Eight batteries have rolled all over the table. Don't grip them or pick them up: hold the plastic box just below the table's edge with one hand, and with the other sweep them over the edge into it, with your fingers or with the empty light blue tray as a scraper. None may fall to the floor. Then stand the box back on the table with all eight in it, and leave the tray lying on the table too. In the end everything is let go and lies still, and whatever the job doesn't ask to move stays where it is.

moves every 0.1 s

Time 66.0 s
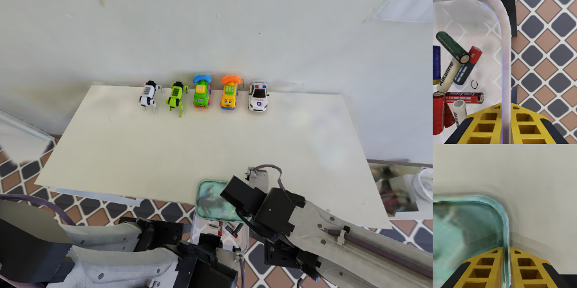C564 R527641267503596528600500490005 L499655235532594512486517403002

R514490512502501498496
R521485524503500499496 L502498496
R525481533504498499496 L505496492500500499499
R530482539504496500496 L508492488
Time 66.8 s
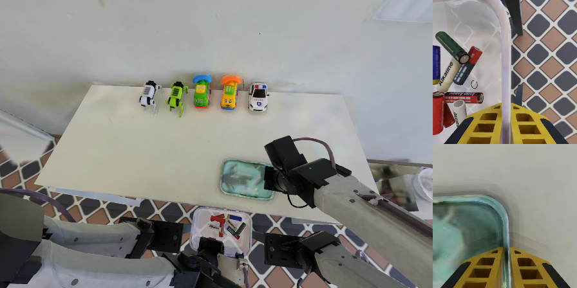C564 R547639283506596526598498483005 L500648235531593518484524404002

R534490544503490500496 L509441484492498496499
R533489544503490500496 L508440485492498496499
R532489544504490500496 L505441487492498497498
R523493537505491500496 L494453508492491498499
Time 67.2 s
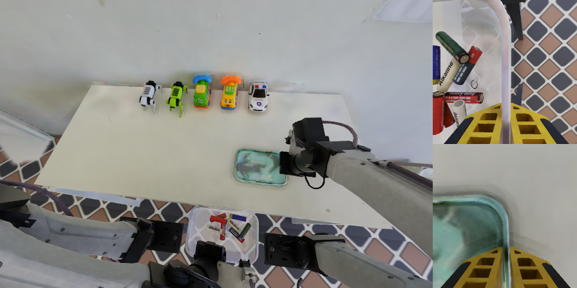C564 R562639297505597526599499486005 L501626235533593518487524404002

R516498528504492500496 L486465527493484497498
R506499518503494500496 L475483547493478498499
R502497513504496500496 L471495555493475499499
R501498509503498500496 L466505558493476501499
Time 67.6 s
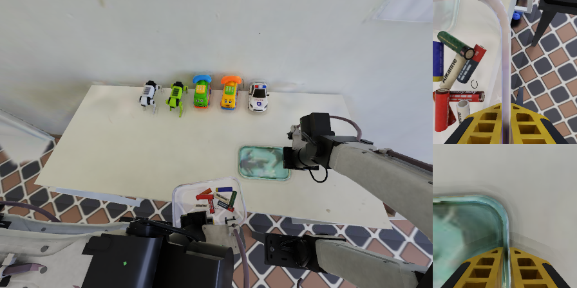C564 R564640301503596528600499491005 L494617255532591528517523404002

R501500506 L461514556493479504499
R501500504 L463515553492481503499
R501500503 L467514552491483502499
R501500502 L472514551491485499499
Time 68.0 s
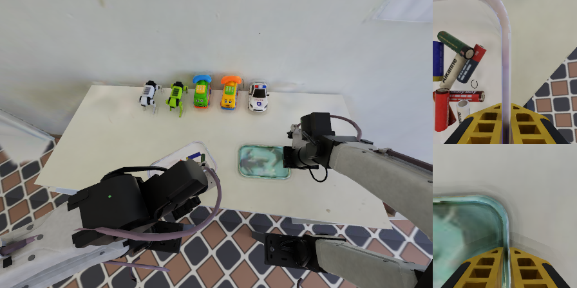C564 R564640302503596529600500492005 L479619281517591537550524417002

L476515550491487497499
L487527533491494496499
L498537518492499495498
L508536500492504493498
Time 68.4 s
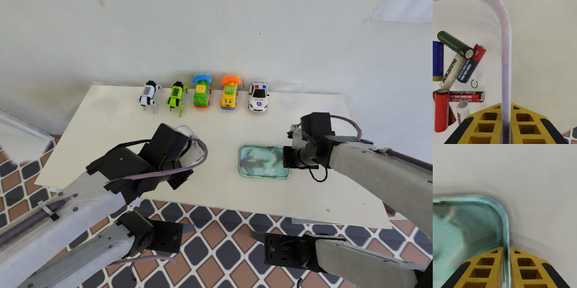C564 R564640302503596529600500492005 L471626296509591539562526426002

L509534489490505494499
L511524487491504493498
L513517489493503492498
L512514489493503493498
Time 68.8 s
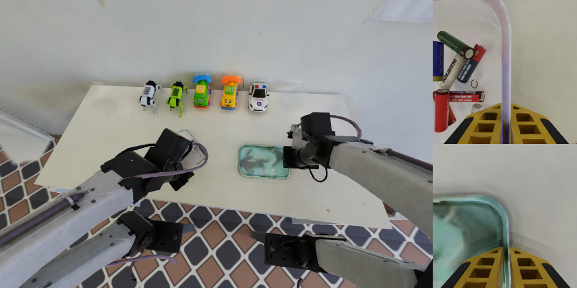C564 R564640302503596529600500492005 L470632296509592537561525424002

L512515489493503493499
L512515489493503493498
L511514488493503493499
L511512488493502493499
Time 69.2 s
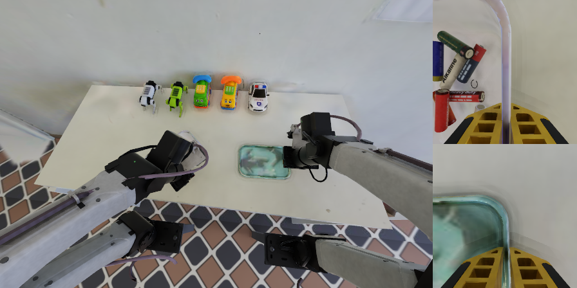C564 R564640302503596529600500492005 L470633296509592537560525424002

L512510489493502493498
L512508489493502493499
L512508489493502493499
L512507489493502492498
L512507489493502492498
L512508489493502492498
L512507489493502493499
L512507489493502493499
L512507489493502493498
L512507489493502492498
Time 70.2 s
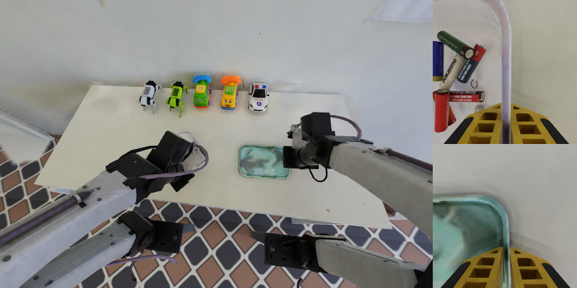C564 R564640302503596529600500492005 L470634296509593537560524424002

L512507489493502492498
L511507490494502493498
L510506491495502494498
L510506491495502494498
L510506491495502494498
L510506492495501494498
L510506492495501494498
L510505492495501494498
L509505492495501494498
L509505492495501494498
L510505492495502494498
L510505491495502494499
L510505492495502494498
L510505492495502494498
L510508491495501494498
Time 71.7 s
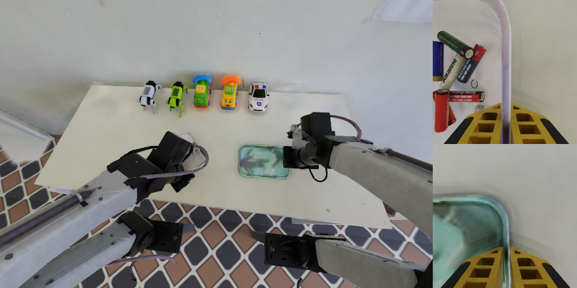C564 R564640302503596529600500492005 L471635295510593536560523423002

L510510492495502494499
L509510491495501494498
L509508491494501494498
R501500502500500499522 L509506491495502494530
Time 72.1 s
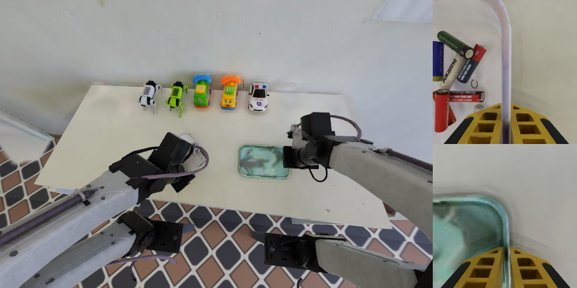C564 R564640302503596529600500492008 L471636295511593536560523423007

R501500502500500499522 L509506491495502494530
R501499502501500499515 L509506490494502494519
R501496503 L508506490494502494500
R501497502 L508506490494502494500
